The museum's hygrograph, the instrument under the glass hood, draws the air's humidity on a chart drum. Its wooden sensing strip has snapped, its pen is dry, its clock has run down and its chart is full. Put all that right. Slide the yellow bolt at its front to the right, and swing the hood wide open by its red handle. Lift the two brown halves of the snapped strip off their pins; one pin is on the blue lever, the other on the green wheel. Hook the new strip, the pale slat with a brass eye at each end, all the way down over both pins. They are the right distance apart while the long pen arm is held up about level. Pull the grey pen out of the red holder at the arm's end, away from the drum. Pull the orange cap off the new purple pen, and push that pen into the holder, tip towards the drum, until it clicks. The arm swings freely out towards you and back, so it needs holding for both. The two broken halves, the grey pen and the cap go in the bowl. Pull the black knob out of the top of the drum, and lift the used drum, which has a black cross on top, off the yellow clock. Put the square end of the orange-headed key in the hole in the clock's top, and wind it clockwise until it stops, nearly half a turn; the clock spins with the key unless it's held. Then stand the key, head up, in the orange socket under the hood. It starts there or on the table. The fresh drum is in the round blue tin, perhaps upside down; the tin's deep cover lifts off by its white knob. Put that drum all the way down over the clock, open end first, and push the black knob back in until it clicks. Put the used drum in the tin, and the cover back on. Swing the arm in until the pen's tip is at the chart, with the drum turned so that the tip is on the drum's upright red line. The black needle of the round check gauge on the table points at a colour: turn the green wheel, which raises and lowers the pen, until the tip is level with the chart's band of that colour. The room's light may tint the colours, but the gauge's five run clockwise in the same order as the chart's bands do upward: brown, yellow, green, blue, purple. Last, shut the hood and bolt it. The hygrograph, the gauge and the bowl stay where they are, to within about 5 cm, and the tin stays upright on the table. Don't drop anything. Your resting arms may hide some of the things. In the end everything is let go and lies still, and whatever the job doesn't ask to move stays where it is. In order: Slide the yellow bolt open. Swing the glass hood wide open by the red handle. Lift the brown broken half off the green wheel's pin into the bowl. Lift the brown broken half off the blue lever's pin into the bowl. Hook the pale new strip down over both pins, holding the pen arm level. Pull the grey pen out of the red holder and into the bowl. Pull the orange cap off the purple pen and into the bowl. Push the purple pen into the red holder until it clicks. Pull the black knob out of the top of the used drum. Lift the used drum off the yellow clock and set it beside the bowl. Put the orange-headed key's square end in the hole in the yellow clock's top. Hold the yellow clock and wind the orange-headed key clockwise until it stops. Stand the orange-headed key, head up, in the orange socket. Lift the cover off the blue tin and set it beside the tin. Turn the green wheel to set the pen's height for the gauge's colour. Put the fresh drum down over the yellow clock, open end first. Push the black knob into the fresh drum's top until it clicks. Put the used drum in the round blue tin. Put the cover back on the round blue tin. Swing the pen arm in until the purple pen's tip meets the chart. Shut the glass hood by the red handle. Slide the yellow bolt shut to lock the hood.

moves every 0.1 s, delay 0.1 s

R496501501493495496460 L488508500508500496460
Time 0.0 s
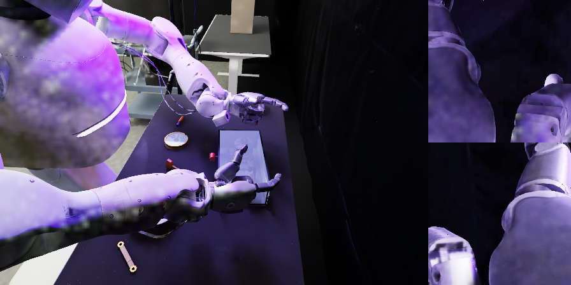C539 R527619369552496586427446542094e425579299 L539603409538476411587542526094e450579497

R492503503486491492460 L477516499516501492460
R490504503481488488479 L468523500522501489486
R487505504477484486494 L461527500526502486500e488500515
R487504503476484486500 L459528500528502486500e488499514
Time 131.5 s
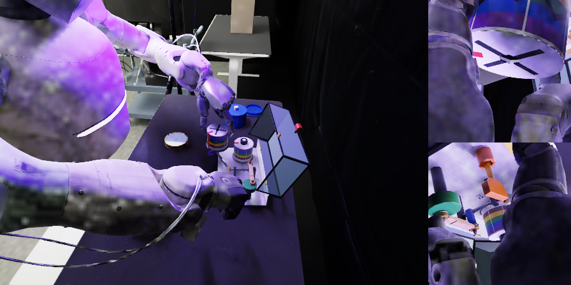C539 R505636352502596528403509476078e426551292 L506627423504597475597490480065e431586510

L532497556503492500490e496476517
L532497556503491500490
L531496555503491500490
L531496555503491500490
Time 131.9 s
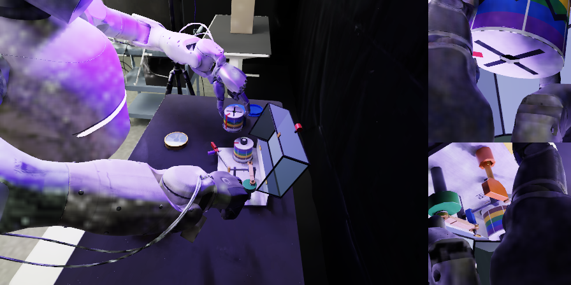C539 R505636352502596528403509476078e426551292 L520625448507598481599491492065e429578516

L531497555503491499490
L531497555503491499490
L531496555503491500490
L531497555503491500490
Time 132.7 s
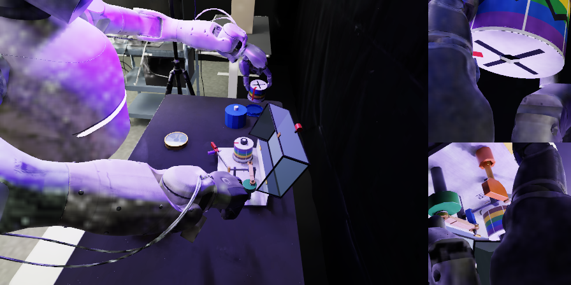C539 R505636352502596528403509476078e426551292 L544627498512599492598489519065e435574514

L503538540502493500490
L497541529502496500490
L496534516
L498524505500499501490
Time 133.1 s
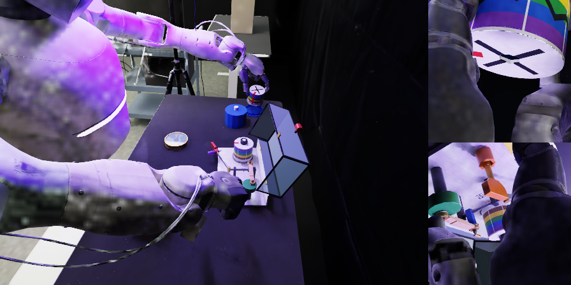C539 R505636352502596528403509476078e426551292 L544643511513599496596489526065e436577511

L500512501
L500503499
hold
hold
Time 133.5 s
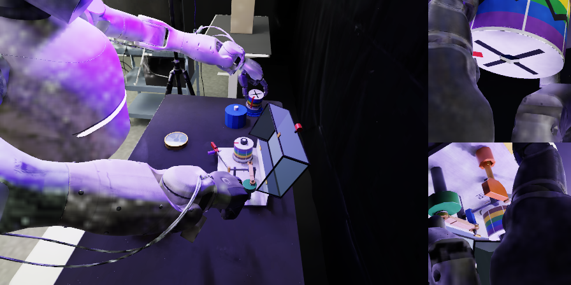C539 R505636352502596528403509476078e426551292 L544646512512599496596489526065e437579510

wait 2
L500502499
L500503499
L499504500
L499504500
L500502499
L500502499
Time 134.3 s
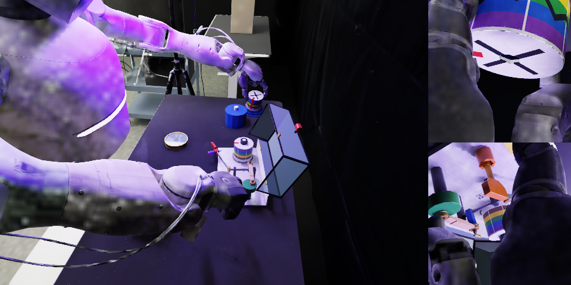C539 R505636352502596528403509476078e426551292 L544648512512599496596489526065e437579510

L500503500
L499504500
L499504500
L500503500
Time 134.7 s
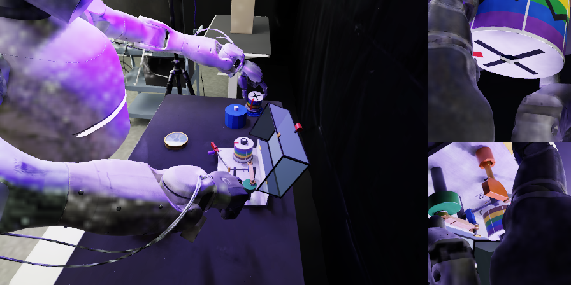C539 R505636352502596528403509476078e426551292 L544649512512599496596489526065e438580509

L500501498
L501500496
L501501497
L501501497
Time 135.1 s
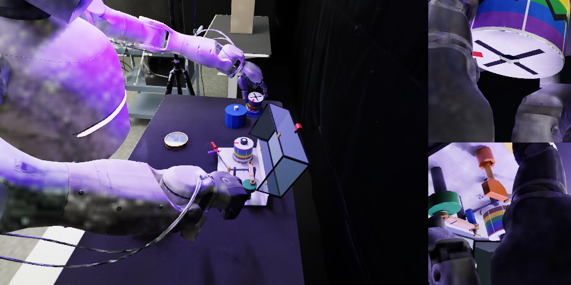C539 R505636352502596528403509476078e426551292 L544649510512599496596489526065e438580509

L500501497
L500501497
L501501497
L501500497
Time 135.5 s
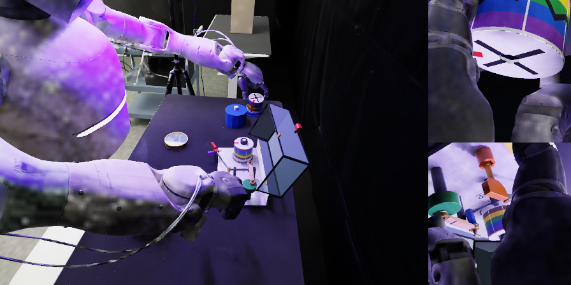C539 R505636352502596528403509476078e426551292 L545649509512599496596489526065e438580509

L500501500498500500490
L499502502496500500490
L499503502496500499490
L500503502496500499490
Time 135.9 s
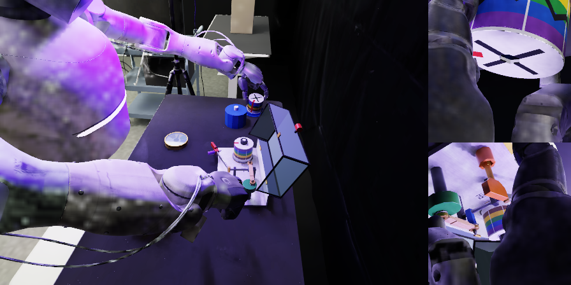C539 R505636352502596528403509476078e426551292 L545650510513599492596490526065e438581508

L500502501496500499490
L500502501496500499490
L499503502496500499490
L499502501495500499490
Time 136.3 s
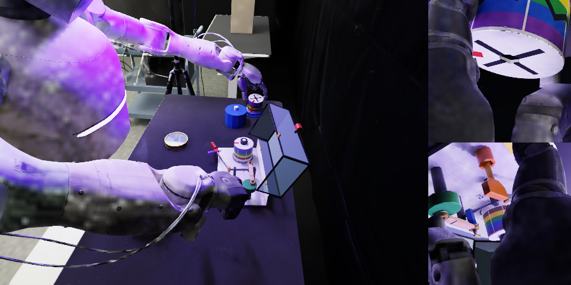C539 R505636352502596528403509476078e426551292 L544651510515598486596490527065e439581507

L499503502495500499490
L500502501497500499490
L500502501497500500490
L499503501496500499490
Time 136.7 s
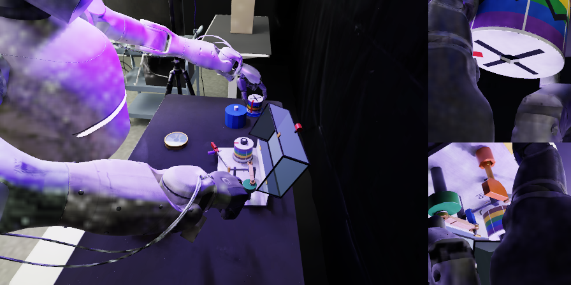C539 R505636352502596528403509476078e426551292 L544652511515597480596491528065e439582506

L500502501496500499490
L500502501
hold
hold
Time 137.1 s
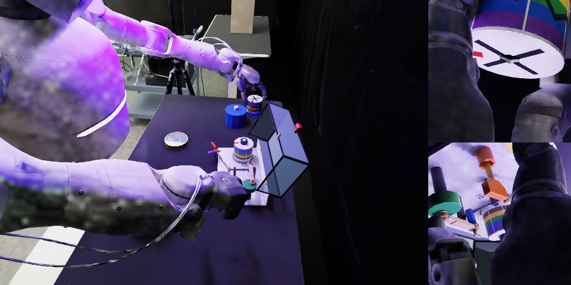C539 R505636352502596528403509476078e426551292 L544653512516596477596491528065e440583505

hold
hold
L500500500499500499520
L500500500499500499520
L499501500500500500511
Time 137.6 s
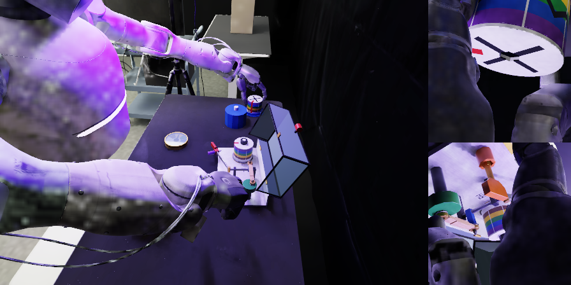C539 R505636352502596528403509476078e426551292 L544653512517596476595490528079e440583505

hold
hold
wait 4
L500484500
L500468500
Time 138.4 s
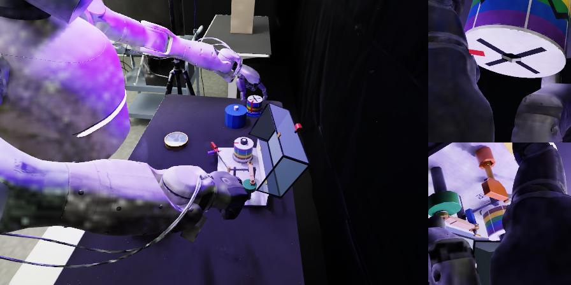C539 R505636352502596528403509476078e426551292 L544650511517596476596490528080e438582508

L482470485501500503500
L479486482501500503500
L470489477502501504500
L459492462502501505500
